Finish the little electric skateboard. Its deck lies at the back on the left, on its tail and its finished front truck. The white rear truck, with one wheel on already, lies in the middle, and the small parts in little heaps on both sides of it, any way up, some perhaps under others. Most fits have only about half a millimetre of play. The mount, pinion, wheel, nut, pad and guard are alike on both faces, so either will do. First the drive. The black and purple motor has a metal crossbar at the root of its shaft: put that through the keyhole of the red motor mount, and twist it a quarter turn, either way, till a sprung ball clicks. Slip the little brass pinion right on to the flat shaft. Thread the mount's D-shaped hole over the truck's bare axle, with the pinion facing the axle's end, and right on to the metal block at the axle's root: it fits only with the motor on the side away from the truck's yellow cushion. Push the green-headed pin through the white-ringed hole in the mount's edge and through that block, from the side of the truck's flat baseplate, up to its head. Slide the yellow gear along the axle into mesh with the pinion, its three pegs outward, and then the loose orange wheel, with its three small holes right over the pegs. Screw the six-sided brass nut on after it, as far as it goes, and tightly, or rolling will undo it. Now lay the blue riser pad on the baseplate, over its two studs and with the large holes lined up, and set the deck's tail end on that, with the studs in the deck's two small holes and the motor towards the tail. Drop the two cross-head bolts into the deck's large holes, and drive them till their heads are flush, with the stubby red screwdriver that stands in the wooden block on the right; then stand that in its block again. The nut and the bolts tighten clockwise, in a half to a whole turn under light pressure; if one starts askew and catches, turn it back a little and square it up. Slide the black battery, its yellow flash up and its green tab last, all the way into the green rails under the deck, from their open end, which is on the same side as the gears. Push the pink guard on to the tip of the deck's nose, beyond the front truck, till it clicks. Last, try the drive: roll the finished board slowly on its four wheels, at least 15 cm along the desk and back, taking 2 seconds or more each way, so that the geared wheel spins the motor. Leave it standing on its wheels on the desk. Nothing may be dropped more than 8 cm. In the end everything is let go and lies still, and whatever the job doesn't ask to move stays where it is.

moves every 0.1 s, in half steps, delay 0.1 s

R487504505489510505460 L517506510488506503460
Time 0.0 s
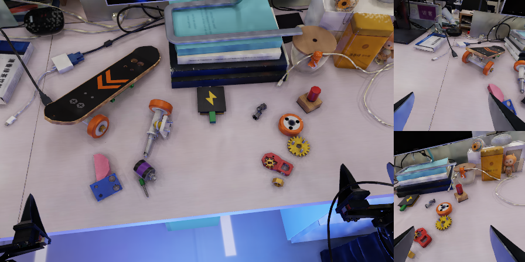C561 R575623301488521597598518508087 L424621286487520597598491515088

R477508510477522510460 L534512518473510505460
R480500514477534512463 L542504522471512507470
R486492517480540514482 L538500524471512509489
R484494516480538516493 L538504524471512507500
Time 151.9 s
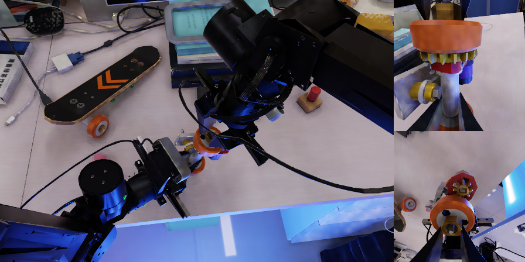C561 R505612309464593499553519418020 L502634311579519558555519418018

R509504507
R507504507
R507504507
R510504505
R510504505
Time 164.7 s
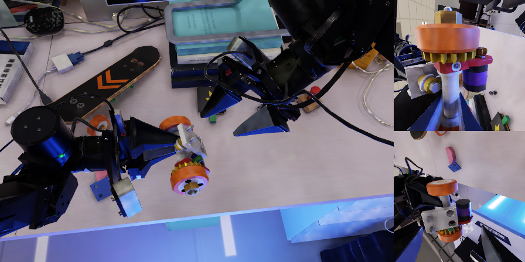C561 R510596306430567477569572498067 L496607305599500510501599484018

R489490491496492516500 L500508502492498501490
R485496492497494514500 L500508502494498501490
R481498492497494514500 L500508502494498501490
R481496490499494514500 L500506502
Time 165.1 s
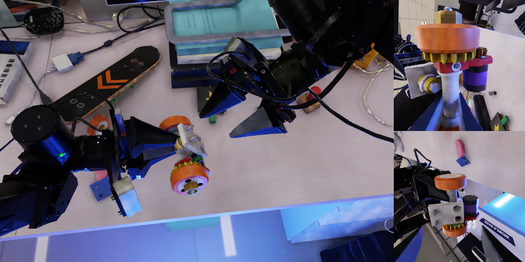C561 R508595304426562473565576499067 L496607305599501510501598483018

R481496490499494514500 L500504502
R486494495499496512500
R492492497499496508500
R494492499499498506500
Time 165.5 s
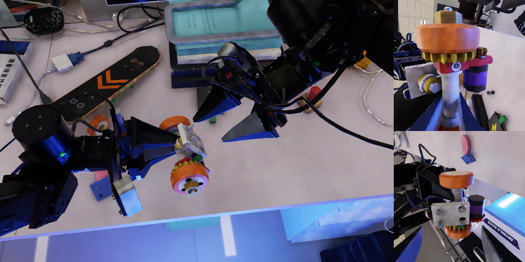C561 R506596303424559471561579500067 L496608305599501511501598481018

R496492498
R496494500
R496494500
R496496500
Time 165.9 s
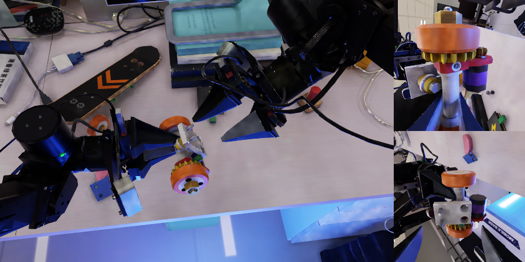C561 R506595303424558471560580500067 L496608305599501511501598481018

hold
hold
hold
hold
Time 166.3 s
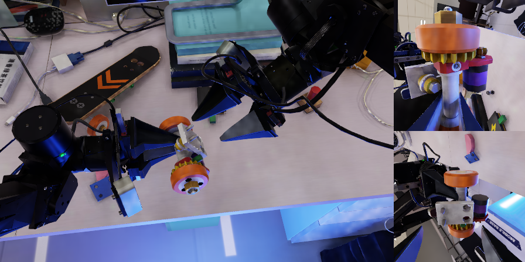C561 R506595303423557471559580500067 L496608305599501511501598481018

R490508495498500502500
R485516492498498504500
R483516490496498504500
R485510492
R486510495
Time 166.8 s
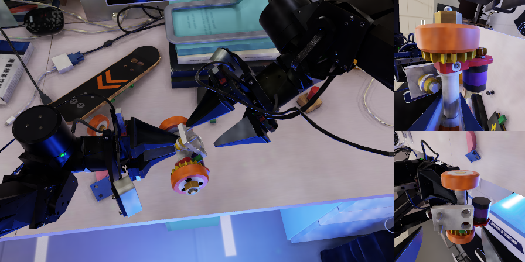C561 R503598302422555469558582499067 L496608305599501511501598481018

R488510495
R488508495
R488506495498502502500
R490504497
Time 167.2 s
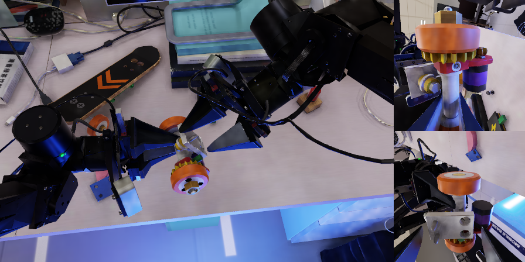C561 R501600301422554468558582498067 L496608305599501511501598481018

R494500497500500500460
R498496498500500500460
R502498498500500500460
R502500498500500498460
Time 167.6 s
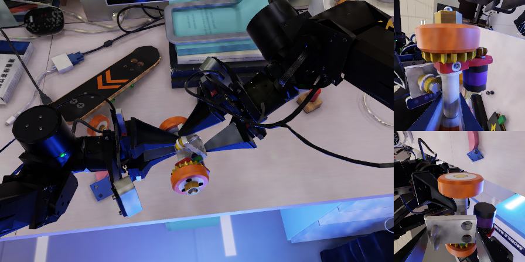C561 R500600301422554468557582498054 L496608305599502511501598481018

R502500498500500500460
R502500498500500500460
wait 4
L500500502500500500514
L500500500500500500512
L500500500500500500509
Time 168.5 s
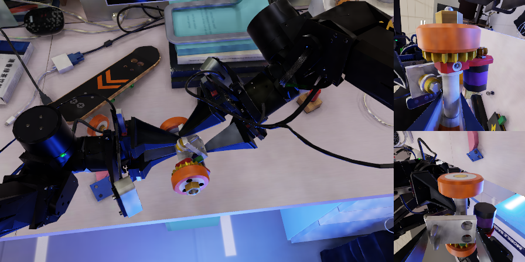C561 R500601300422554468558582498054 L496607305599501511501598482028

R498494502
R498494502
R498494500
R498494502 L470504497
R498494502 L440504494
R498496500 L433504489498502500500
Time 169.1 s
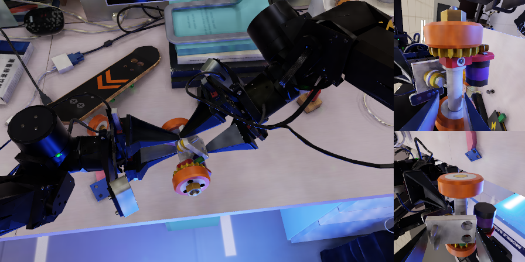C561 R500600300422554468558582498054 L490607306599501512501598481028

L457508487482496498540
L477512488468490499540
R516518504505502486490 L487514493460486498526
R531538507511504473490 L490516497456482497507
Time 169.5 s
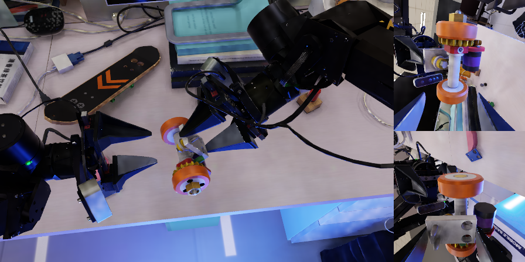C561 R500601300423555468558581499054 L484608303598502517504595468067

R545556511516504461490 L492518497454482499500
R551558511518504460490 L492518497454482499500
R553558510518502460490 L492522497454482499500
R553558512518502460490 L492522497454482497500
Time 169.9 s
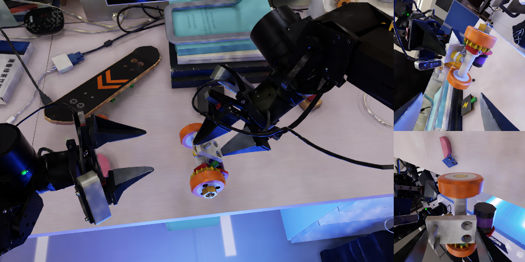C561 R508610302436573476575566504054 L482611303596507527510583445067

R555558512518504460490 L492520497454482497500
R555558512519504458490 L492522495454482497500
R555556516521502458490 L492522495456480499500
R553556516521502458490 L492524495456480499500
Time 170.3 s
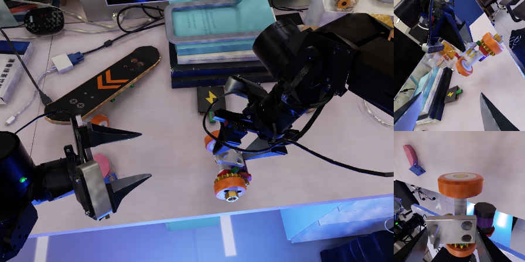C561 R517620304454587484588547507054 L481613302592514536519566427067

R555554516521502458490 L492524495458478500500
R557554516521504458490 L493526493456476499500
R549562515518504464490 L493524493458476500500
R539572514515504471490 L492524495458476500500
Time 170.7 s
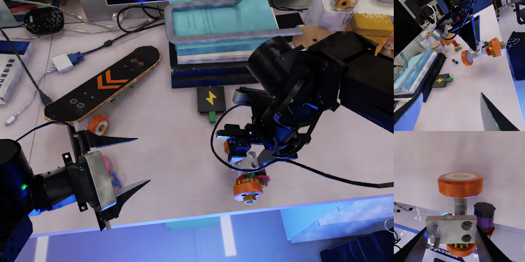C561 R525630305474596492596527510054 L479616301586524545530547417067

R525556513510502481490 L490524495458476500500
R515538512507502487490 L491524493458476498500
R511518511507500491490 L490522495460476498500
R513512507505500490490 L490522495460474500500
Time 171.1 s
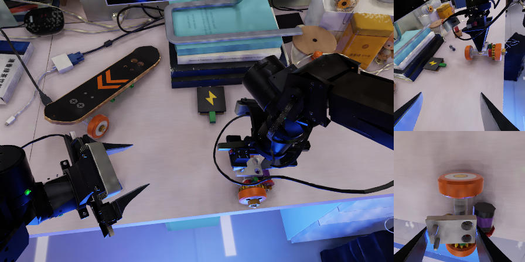C561 R526637306477597495597523510054 L477619300579535550544525414067

R515508506505502490490 L490522495464470502500
R515508506505502490490 L490522495466468502500
R515508506505502490490 L488522495466468502500
R515506506505500490490 L486520497466468502500
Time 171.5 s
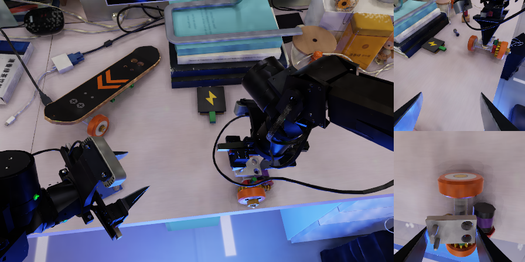C561 R526638306478597496597523511054 L476623299568547556560508420067

R514506503503500490490 L488520495468468503500
R512504503503502492490 L488522495468466503500
R508504501 L486522495470464503500
R508504503 L485520494472462503500
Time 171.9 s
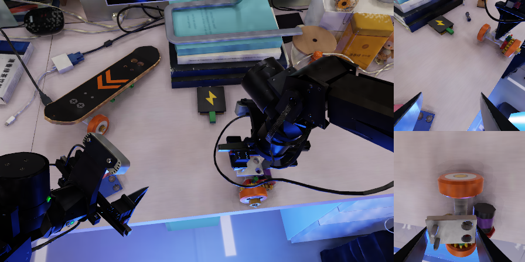C561 R527638306480598497597520510054 L474626297555560558575495434067

R504502500 L485520494475460505500
L485520494479460506500
R504502500 L483522494481458506500
R504502500 L483522494481458506500
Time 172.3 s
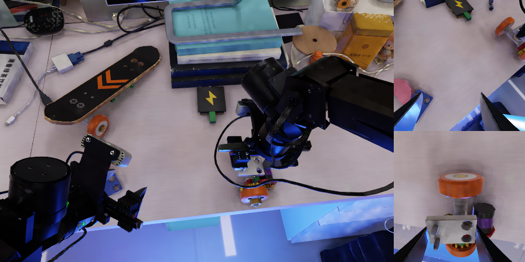C561 R527638306481598497598520510054 L471629296538569561589490456067

L483522494483456508500
L483522494485456508500
L480520496491458509500
L480518496497462508500
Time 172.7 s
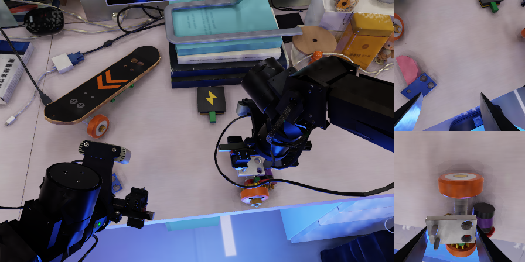C561 R527638306481598497598519510054 L469633295519576562598492481067

L484514496499468508500
L484514496501470508500
L484514496503472508500
L484514496503470510500
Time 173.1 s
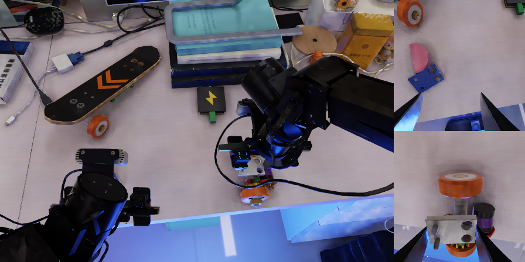C561 R527638306481598497598519510054 L467635294504576565600496499067

L486510497501480508500
L490504499501490506500
L494500501
L496502502
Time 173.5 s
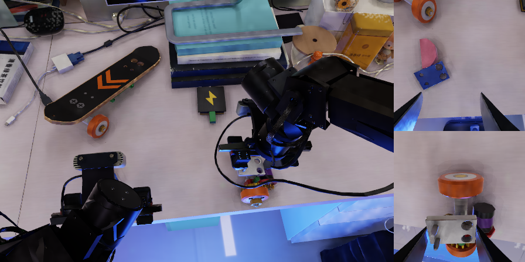C561 R527638306481598497598519510054 L466636294497575566600498507067

L496502500
L496502502
hold
L492508497504484504500
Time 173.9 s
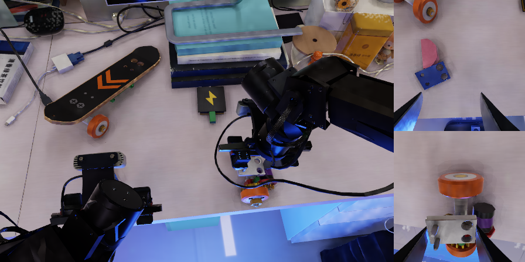C561 R527638306481598497598519510054 L466636294496575566600499508067

L486514495509468507500
L481520492517462510500
L477518492523462508500
L477518494529464507500
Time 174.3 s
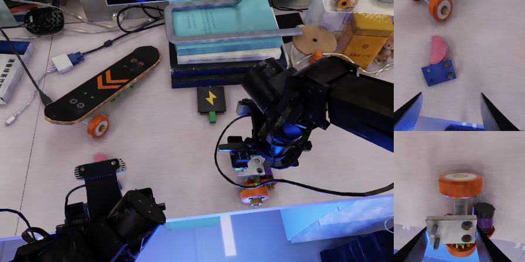C561 R527638306481598497598519510054 L464639293478568570596503527068

L479516494531468507500
L484508496524478504500
L486506503516484502500
L487508507512488501500
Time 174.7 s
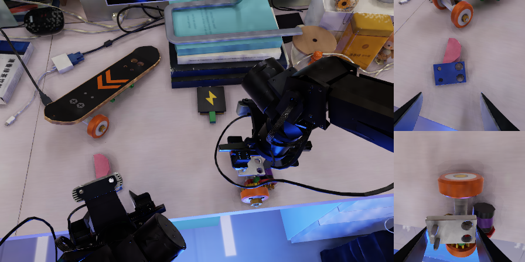C561 R527638306481598497598519510054 L461642293466557575591501541068

L485512505510490503500
L483510504510490505500
L485510505512490505500
L485508505510492505500
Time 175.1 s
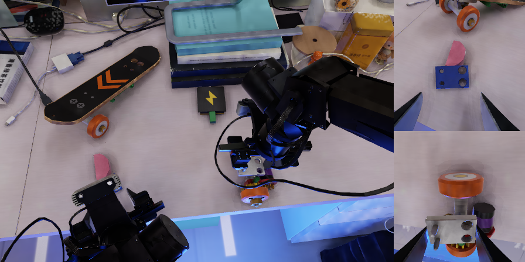C561 R527638306481598497598519510054 L460644294460552576589500546068

L490504501506494503500
L492500499
L494500499
L494500499
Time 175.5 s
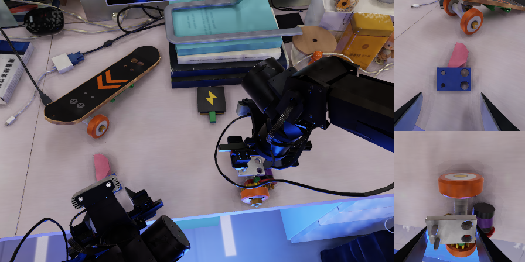C561 R527638306481598497598519510054 L459644294459550576588499548068

L494500497
L494500497
L494500497
hold
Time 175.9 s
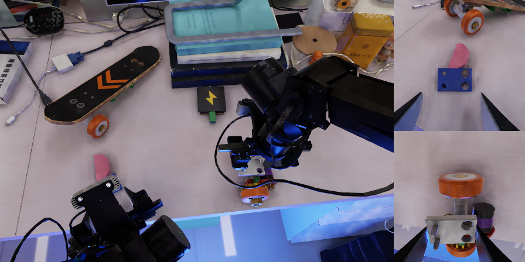C561 R527638306481598497598519510054 L459644294458549576588499548068

hold
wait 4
R500500500500500500514 L494514517498500502500
R500500502500500500512 L488526537
R506472505500498500510 L488528541
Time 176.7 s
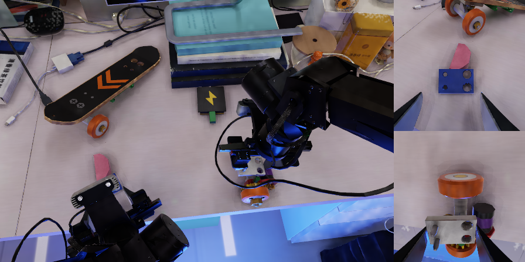C561 R529639306484599498598516510064 L456646297456549575587502550068

R503434506499496508500 L494522536
R503432506499498508500 L499516526
R509460527503492510500 L503514514
R515488550505484511500 L505514509
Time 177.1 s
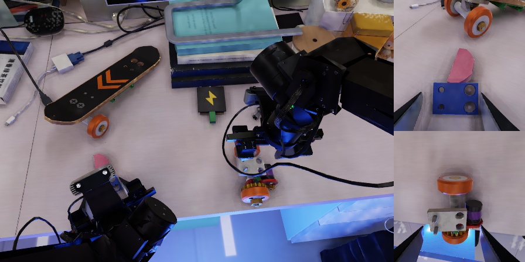C561 R532631309484599499598516513064 L454649302456549575587502550068

R517496564507482513500 L505514507
R513498566509478513500 L506510505
R509498569510478515500 L508506503
R509500569512478515500 L508504503
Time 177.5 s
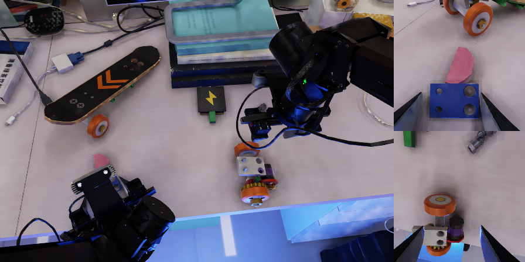C561 R538633322482598502596517524064 L454651302456549576587502550068

R500494542517448514500 L506504503498502498460
R488490517521418510500 L506504503498502498460
R479486504523400506465 L508502503498502498460
R480488502525396507465 L506502503498502498460
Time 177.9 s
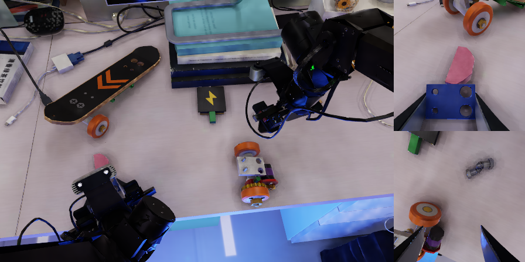C561 R541634328479598504577514562052 L454651302456549576587502549054

R482488500526394505478 L504502500498502498460
R482488500526394505500 L502502500498500498460
R482488498526394505500
R482488498526396505500
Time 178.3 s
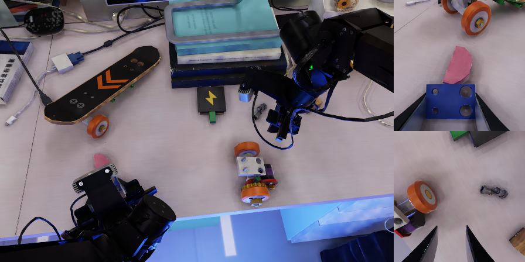C561 R541634328479598504524501597031 L455651303457549575587502549054

R484488498526396505500
R484486500526394505500
R495490528521424508500
R506494555517454514500
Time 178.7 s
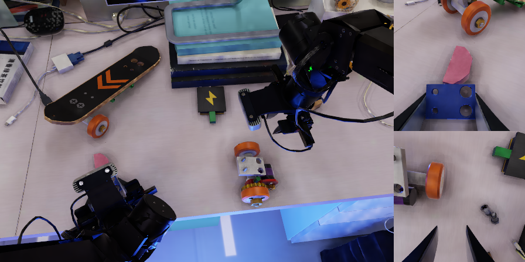C561 R541634330478598504465488593031 L455651303457550575587502549054

R507496551511478513500
R503496549509484513500
R495494546506484515500
R499496544506486515500
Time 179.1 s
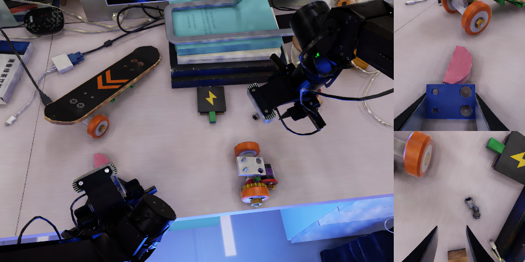C561 R545636341475597507455482587031 L455651303457550575587501549054

R499494532505488513500
R491494525505490513500
R486496519503492514500
R484498516503494512500
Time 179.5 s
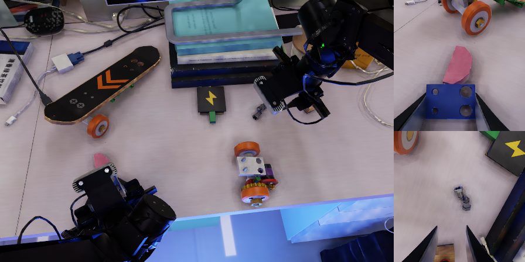C561 R547638346473596507450480584031 L455651303457550575587501549054

R484496518503494512500
R486494519503494512500
R486494515503496512500
R486494515503496512500
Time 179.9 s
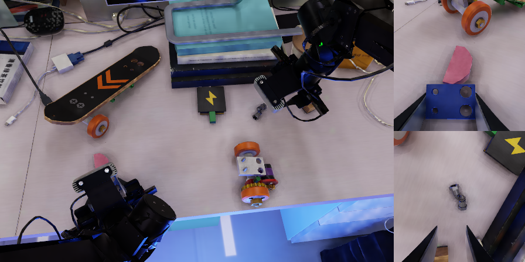C561 R548640348472596507448478583031 L455651303457550575587501549054

R484494514503496512500
R483490510503496512500
R483486504503498510500
R481486504501498510500
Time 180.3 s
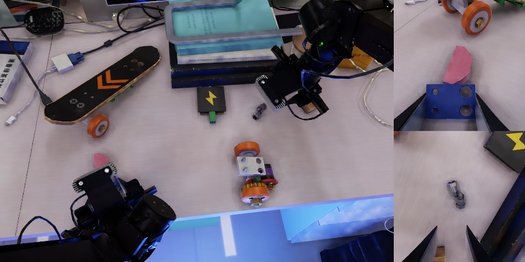C561 R548641350472596508447478582031 L455651303457550575587501549054

R483486504501500510500
R484486502501500510500
R488490499501500508500
R492492501
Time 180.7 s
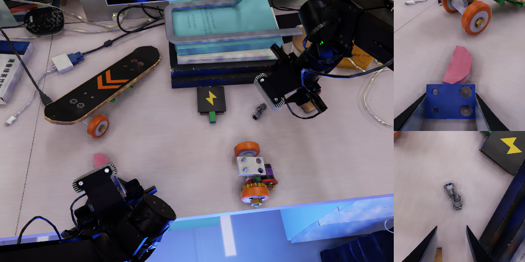C561 R546640350468595508447476582031 L455651303457550575587501549054

R496492502
R498494500
R498496500
hold
